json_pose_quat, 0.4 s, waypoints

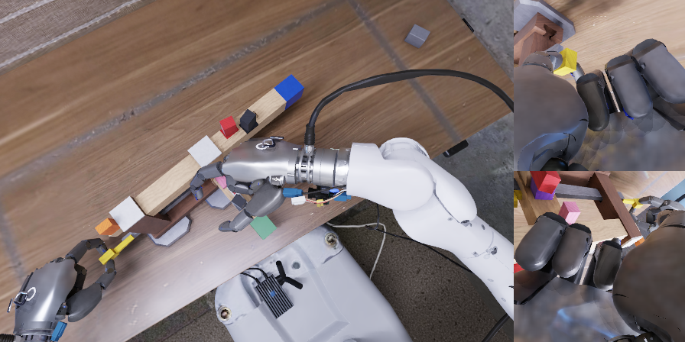R 465 33 234, -17 83 -53, -98 -9 17, 55, tips -28 -131 240, -25 -193 239, -4 -138 138, 19 -142 130, 33 -145 124. L 514 255 123, 6 -49 -87, 100 9 2, 12, tips -43 156 225, -43 175 226, -18 138 131, 4 142 127, 22 144 123. Camera 386 2 768, 18 -11 -98, -54 -84 0
{"right": {"position": [0.465, 0.033, 0.234], "rotation": [0.268, -0.619, 0.618, 0.404], "gripper": 0.055, "thumb": [-0.028, -0.131, 0.240], "index": [-0.025, -0.193, 0.239], "middle": [-0.004, -0.138, 0.138], "ring": [0.019, -0.142, 0.130], "little": [0.033, -0.145, 0.124]}, "left": {"position": [0.514, 0.255, 0.123], "rotation": [0.195, 0.656, 0.711, -0.163], "gripper": 0.012, "thumb": [-0.043, 0.156, 0.225], "index": [-0.043, 0.175, 0.226], "middle": [-0.018, 0.138, 0.131], "ring": [0.004, 0.142, 0.127], "little": [0.022, 0.144, 0.123]}}

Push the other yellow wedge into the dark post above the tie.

{"right": {"position": [0.464, 0.033, 0.234], "gripper": 0.058}, "left": {"position": [0.526, 0.244, 0.116], "rotation": [0.190, 0.682, 0.685, -0.169], "gripper": 0.000, "little": [0.022, 0.145, 0.123]}}
